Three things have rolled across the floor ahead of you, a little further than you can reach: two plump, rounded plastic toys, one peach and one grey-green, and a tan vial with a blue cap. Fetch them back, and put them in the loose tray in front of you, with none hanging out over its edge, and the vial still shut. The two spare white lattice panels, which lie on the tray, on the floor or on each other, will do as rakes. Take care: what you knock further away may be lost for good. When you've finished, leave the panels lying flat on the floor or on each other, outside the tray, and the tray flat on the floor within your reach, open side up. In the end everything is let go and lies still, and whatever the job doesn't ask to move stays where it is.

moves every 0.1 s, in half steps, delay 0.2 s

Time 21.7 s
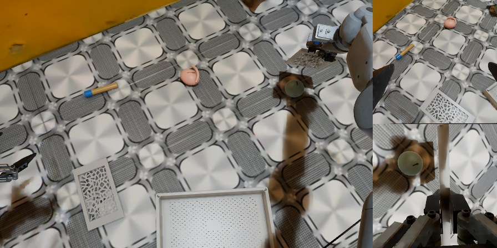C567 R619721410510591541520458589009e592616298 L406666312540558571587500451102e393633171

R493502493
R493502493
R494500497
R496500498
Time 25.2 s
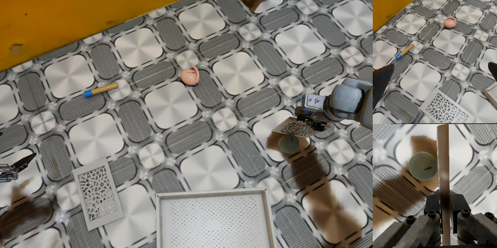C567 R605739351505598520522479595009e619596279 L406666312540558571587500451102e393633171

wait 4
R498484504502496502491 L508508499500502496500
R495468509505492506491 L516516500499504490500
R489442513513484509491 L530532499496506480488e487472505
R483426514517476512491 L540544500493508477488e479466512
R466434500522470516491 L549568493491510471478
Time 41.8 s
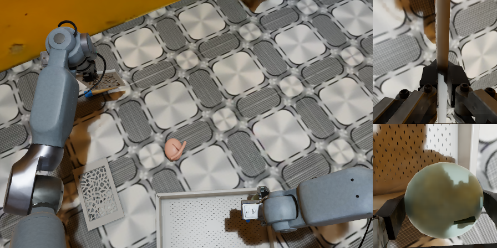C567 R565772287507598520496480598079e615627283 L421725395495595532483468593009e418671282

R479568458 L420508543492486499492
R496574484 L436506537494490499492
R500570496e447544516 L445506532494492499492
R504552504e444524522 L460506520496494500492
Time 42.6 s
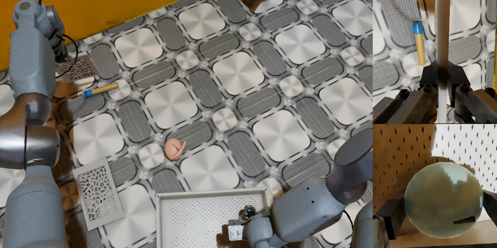C567 R558791275507598519495481598079e597643291 L397727409492596525472473592009e422649302

R504498504
R504498504
R504498504
hold
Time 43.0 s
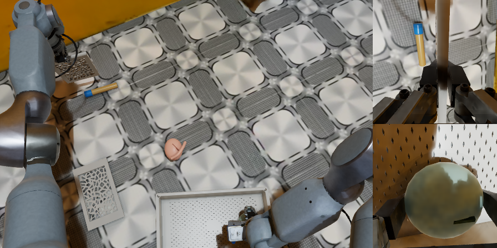C567 R558791275507598519495482598079e596643291 L396727409492596525471474592009e422648302

hold
hold
hold
R500500500500500500522
R500500500500500500522
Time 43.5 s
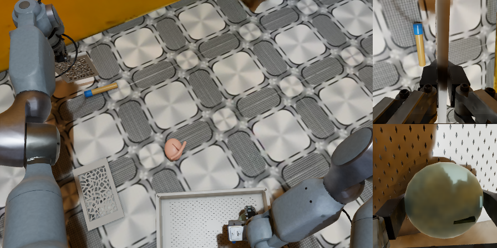C567 R558791275507598519495481598079e596643291 L396727409491596525471474592009e422648302

R500500500500500500520
R500500500500500500507
hold
hold
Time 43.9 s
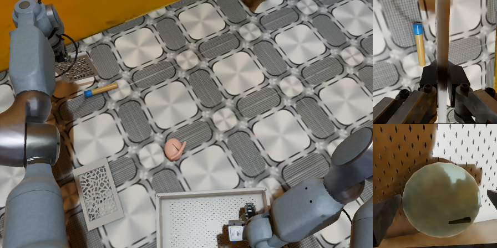C567 R558791275507598519495481598100e596642291 L396727409491596525471474592009e422648302

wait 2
R500484496 L502516498
R497468492 L502532496502500500492
R495436487e494450519 L503556490502500500492
R490412483e494432523 L502568486504500500492
R475412497501508506500 L506560483
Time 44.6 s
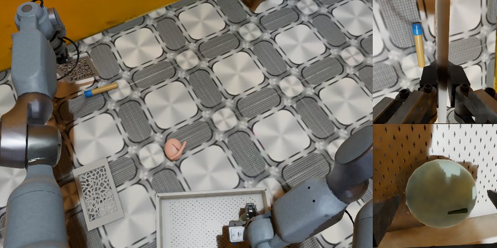C567 R558787274507598519495481598100e597639292 L396731410491596526472472592009e422650302

R465424508501518510500 L506550481
R448452536502532518500e508460503 L523524485494500499492
R434474556502542522500e500476504 L540506482487500495492
R430488574504546522500 L563496483485500496492
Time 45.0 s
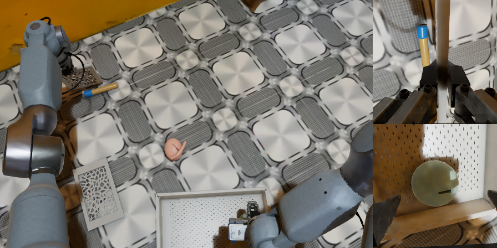C567 R554771274504598519507481598100e600629293 L397741406491596527472472592009e423655299

R426494578505548524500 L570496482485500496492
R428498576503550526500 L578498475483500494492
R428498574503550526500 L575498468483500494492
R429498572503550524500 L555498450483500496492
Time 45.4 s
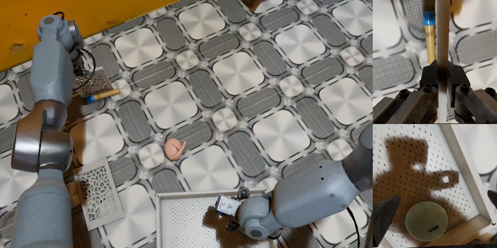C567 R540769288495598520541484590100e602628292 L410741402494598517471482594009e427655301

R429498572503550524500 L539498433483500496492
R429498572503550526500 L524500427490500497492
R429500572503550526500e501562476 L520500427496500498492
R431500572503550524500e495570476 L522500425
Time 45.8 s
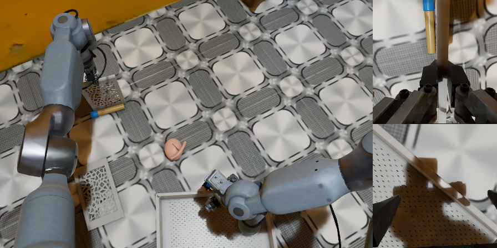C567 R526768302486596525573493568100e604636289 L421741391498600504471495596009e427659298

R429500570503552524500 L519500419
R427498570503550524500 L514502422498504504492
R425498569501548526500 L520502429
R433498568503548524500e468568479 L515502450
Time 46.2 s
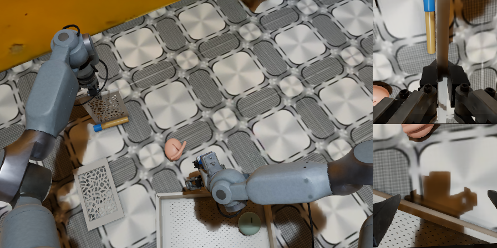C567 R512768317481592534593506537100e602648285 L425740376499600503469496595009e412665285

R438500563502546522500e463570476 L510502465
R445502546500536520500 L506500481e475484491
R456500539500530516500 L501500490e478478498
R471500529499522510500 L496500496
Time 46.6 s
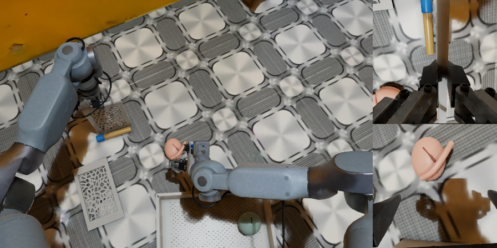C567 R499767330478588542598521506100e595659282 L428741368499600503471497596009e404664279

R478500519499514506500
R489500509500506504500e491518489
R494500503e499514490
R500504496
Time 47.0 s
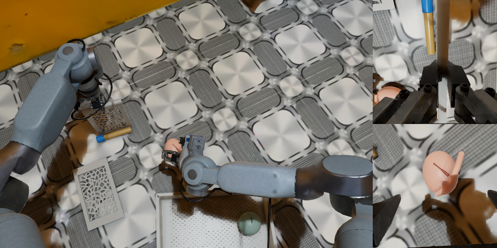C567 R494767335478587545596527493100e591664281 L428741367499600503471497596009e402662279

hold
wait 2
R497516506498502500500 L496492498506500503492
R493530513498504500500 L490486499515500504492
R488552523498506502500 L474480499529502507492
